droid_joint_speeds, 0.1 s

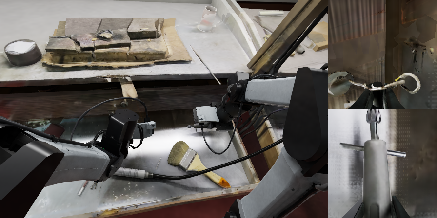R joints -19 107 60 -34 -13 -104, 337 -304 48, 20 16 -97, 98 -9 19, 25. L joints -39 110 41 36 -26 71, 389 8 89, 86 -14 -50, -50 2 -87, 11. Camera 46 -5 615, 55 -20 -81, -21 -97 10

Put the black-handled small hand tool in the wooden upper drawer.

[0.01, 0.01, -0.01, 0.00, 0.01, 0.01, 1.00, 0.00, 0.00, 0.00, 0.00, 0.00, 0.00, 1.00]
